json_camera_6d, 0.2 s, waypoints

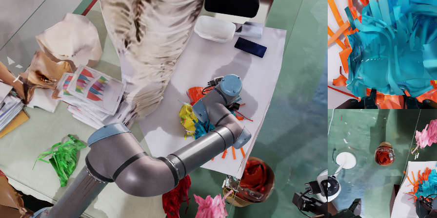R 406 243 812, 17 0 99, -95 -27 16, 88. L 252 -5 1367, 6 26 96, -95 -28 13, 39. Camera 1255, 0 -47 -88
{"right": {"position": [0.406, 0.243, 0.812], "rotation": [-0.267, 0.963, 0.045, -0.949, -0.270, 0.160], "gripper": 0.088}, "left": {"position": [0.252, -0.005, 1.367], "rotation": [-0.301, 0.926, -0.229, -0.952, -0.278, 0.129], "gripper": 0.039}}

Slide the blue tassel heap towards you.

{"right": {"position": [0.406, 0.243, 0.812], "rotation": [-0.267, 0.963, 0.045, -0.949, -0.270, 0.160], "gripper": 0.088}, "left": {"position": [0.248, 0.004, 1.358], "rotation": [-0.302, 0.926, -0.225, -0.952, -0.279, 0.130], "gripper": 0.039}}
